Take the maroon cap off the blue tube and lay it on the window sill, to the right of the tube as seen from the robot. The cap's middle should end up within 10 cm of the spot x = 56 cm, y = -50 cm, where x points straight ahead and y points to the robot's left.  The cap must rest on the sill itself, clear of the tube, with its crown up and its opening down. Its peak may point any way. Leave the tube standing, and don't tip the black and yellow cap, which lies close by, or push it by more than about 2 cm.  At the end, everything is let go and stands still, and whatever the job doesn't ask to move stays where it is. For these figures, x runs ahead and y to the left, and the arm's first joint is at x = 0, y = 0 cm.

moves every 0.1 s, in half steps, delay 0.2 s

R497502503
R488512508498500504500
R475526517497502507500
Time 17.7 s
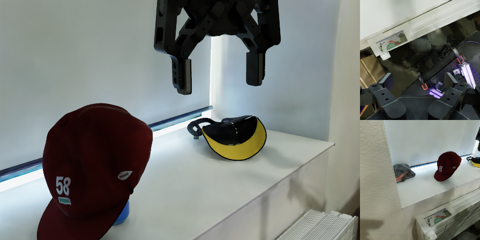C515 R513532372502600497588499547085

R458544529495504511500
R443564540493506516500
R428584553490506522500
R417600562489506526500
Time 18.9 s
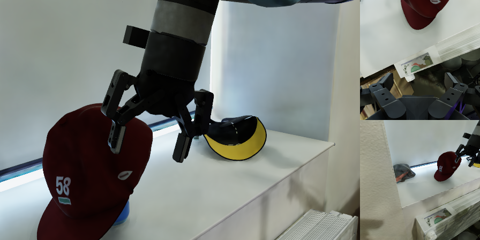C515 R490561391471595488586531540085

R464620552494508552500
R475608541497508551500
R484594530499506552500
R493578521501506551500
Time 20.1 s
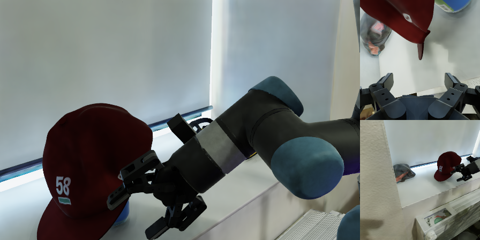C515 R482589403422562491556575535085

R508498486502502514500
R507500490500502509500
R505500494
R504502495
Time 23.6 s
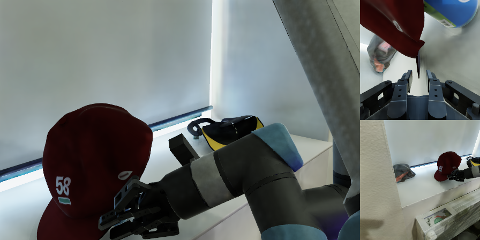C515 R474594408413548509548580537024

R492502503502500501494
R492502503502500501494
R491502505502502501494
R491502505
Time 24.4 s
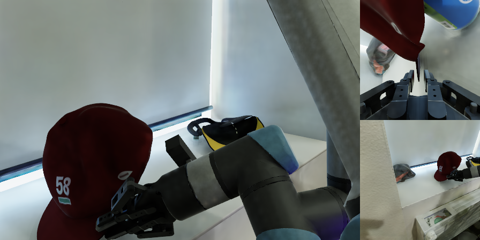C515 R472595409413548510548580537018

R496496500502500501482
R497496501
R497498501502500501491
hold
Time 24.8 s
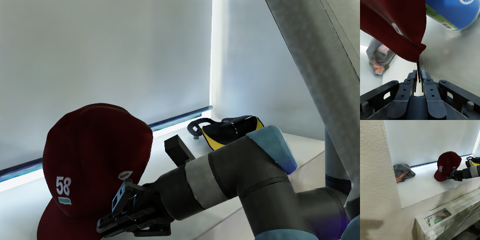C515 R472595409413548510548580537006

hold
hold
hold
hold
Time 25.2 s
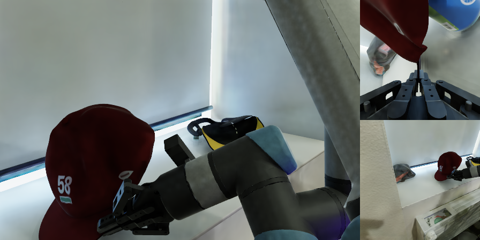C515 R472594409413547510548580537003

hold
R503492499498498499498
R507484499497498501498
R508462497492496503498
R510440498489494504498
R512408499481492507498
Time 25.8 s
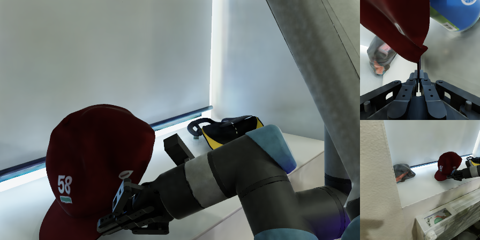C515 R472594409413548510548580537002

R511384500478490510498
R513378501475488511498
R512382503475488511498
R512388503475490511498
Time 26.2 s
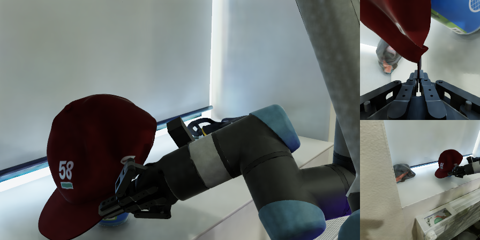C515 R473585409411546504545583533002

R510394502477490512498
R509398504478490510498
R510400507480490511498
R509400509480490511498
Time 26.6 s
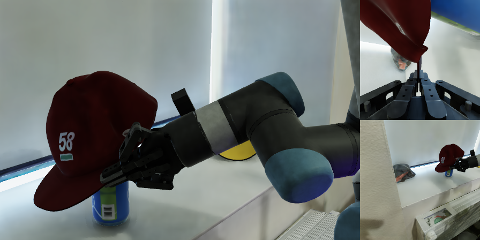C515 R474572409410542495540588526002

R511400509480490511498
R512408517481492509498
R514414522482492510498
R517420530483494508498
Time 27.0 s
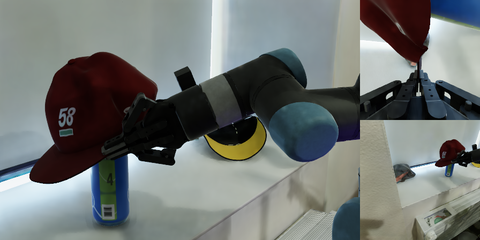C515 R475561410408538487535591519002

R518422532485494509498
R522430543488494508498
R524434550490496507498
R527440558490496507498
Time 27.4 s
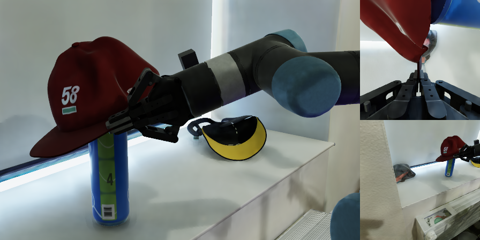C515 R477552413408534481532594513002

R529442561493496506498
R530444566493496506498
R531444567494498504498
R531442569494498504498
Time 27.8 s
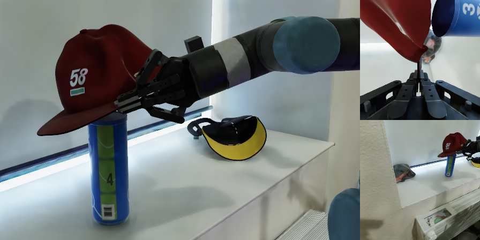C515 R480545420408531477530595509002

R531442569494498504498
R532442571494498504498
R532444571494498504498
R532446571494498504498
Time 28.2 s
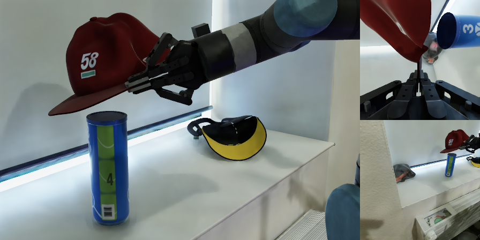C515 R483540427408529476529596507002

R532448571494498504498
R539436588491496505498
R547426605491496505498
R550418613489496506498
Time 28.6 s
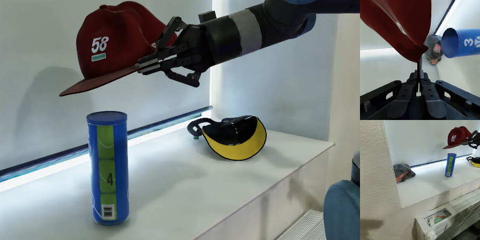C515 R486534436408528474527596505002

R551416615489496506498
R544428597491496505498
R537442578492498503498
R525462553
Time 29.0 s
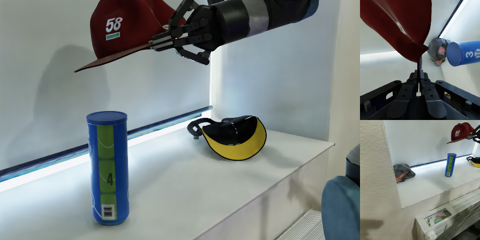C515 R492525448408525471525597501002

R517476532
R510486518
R507492510
R504496506
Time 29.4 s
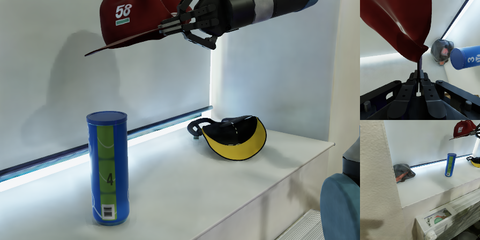C515 R495520456408523469524597499002

R505498504
R503498503
hold
hold
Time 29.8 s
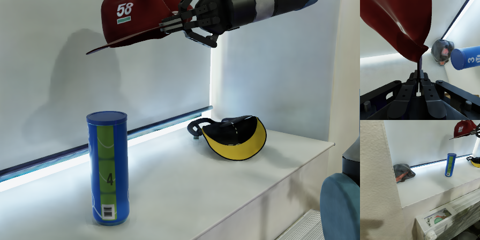C515 R495519456408523469524597498002

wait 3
R500516509
R508562532499498502498
R519630561
R531706586495496502498
R542772598495496502498
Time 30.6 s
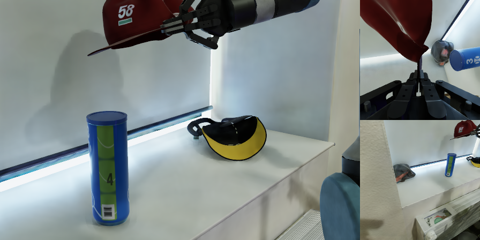C515 R496521458408522469524597498002

R535730577495496502498
R540756566495496502498
R541760549494496504498
R534706533495498502498
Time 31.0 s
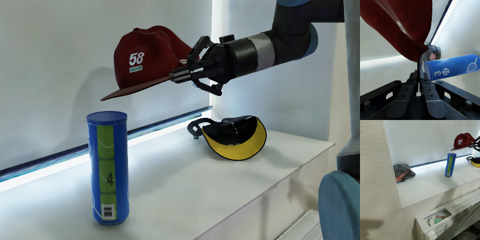C515 R500548469408521468523597497002

R532700521495498502498
R524658511
R516612503
R511572500
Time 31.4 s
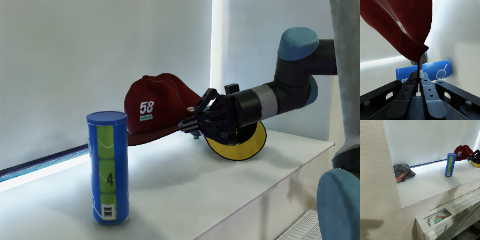C515 R504574474408519466522597495002

R506540496
R503522497
R502512496
R502508496
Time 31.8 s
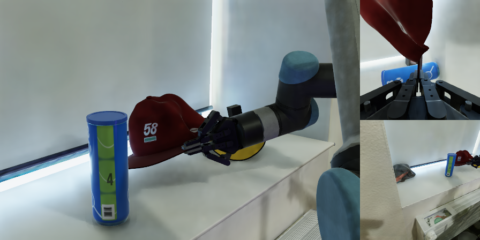C515 R506584475408519466522597494002

R500504496
R500502496
hold
hold
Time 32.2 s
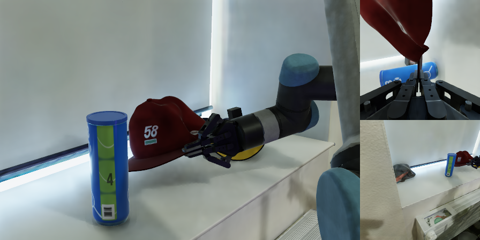C515 R506586474408519466522597494002

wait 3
R499504502
R499512502
R499524502
R499534502
R500534500
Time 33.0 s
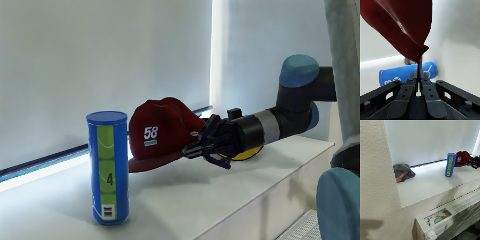C515 R506586474408519466522597494002

R498538499501500498514
R498540499
R494536499504498491520
R492532499508498486520
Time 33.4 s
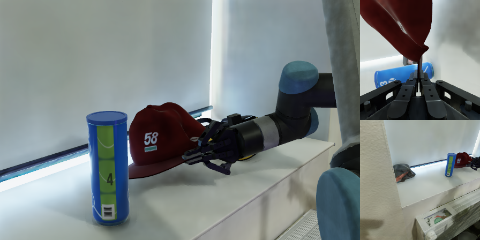C515 R506590474408519466522597494002

R486530496515496476526
R483526494521496468520
R478524495528494458528
R476522494531494450526
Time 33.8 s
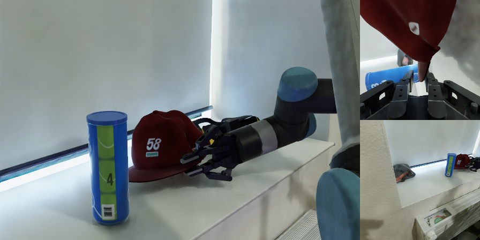C515 R505594474409525466527596497021

R483520494535494448520
R488516497536494444515
R499512502535494448507
R507508503533496451500
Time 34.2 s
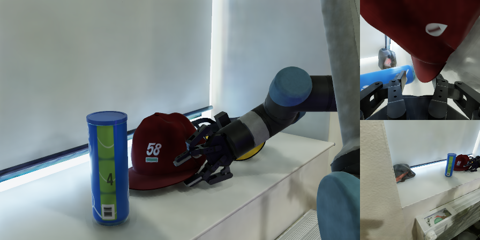C515 R503598473419548468547587511048

R520504509525496463500
R529500513518498475500
R527496512511498485500
R538484517506500492505
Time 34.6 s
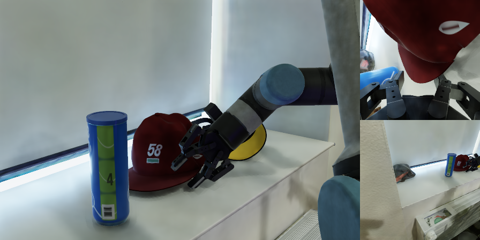C515 R504600473430566473562575522051

R550470520502500496505
R565444527501500498514
R577420533500500500514
R585388536502500501524
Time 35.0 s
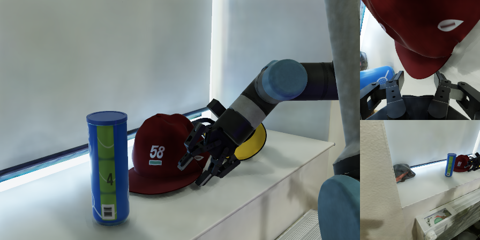C515 R508599474432569474565572524053

R590364538502500501522
R581366534503500499523
R570374529503500499520
R550408520503500499511
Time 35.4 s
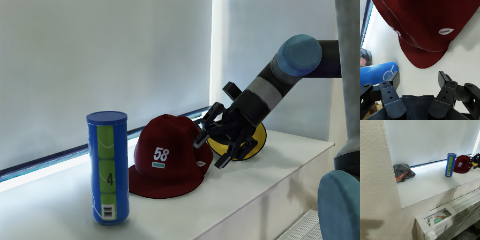C515 R518588478432569474565573524069

R531438514502500501507
R518462508
R510478507
R505486504
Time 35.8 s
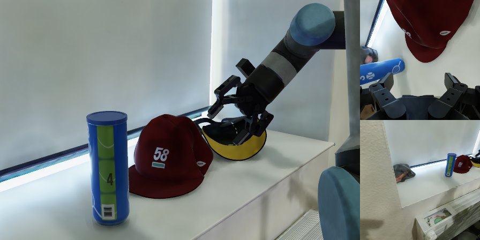C515 R524576481432569474565572524085

R502490505
R502492505
R501494503
hold
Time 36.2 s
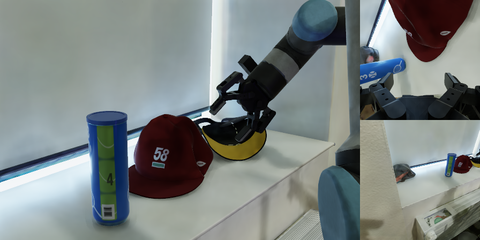C515 R525575481432569474564573524085

hold
hold
hold
hold
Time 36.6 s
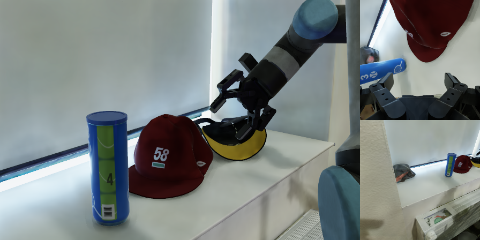C515 R525574481432569475564573524085

hold
hold
hold
hold
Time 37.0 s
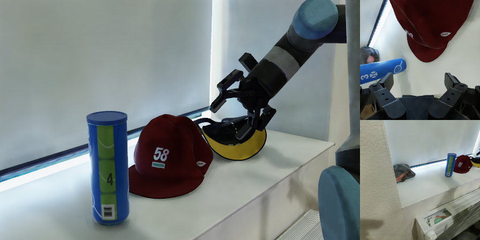C515 R525574482432569475564573524085

hold
hold
hold
hold
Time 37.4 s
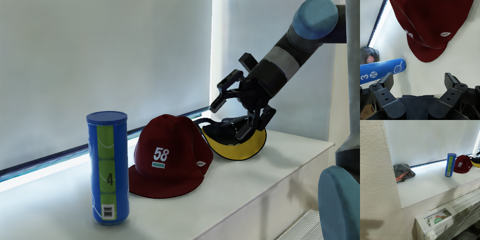C515 R525574481432569475564572524085

hold
hold
hold
hold
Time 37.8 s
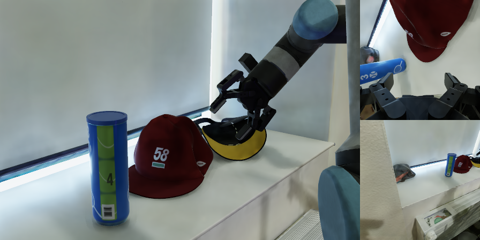C515 R525574481432569475564573524085

done
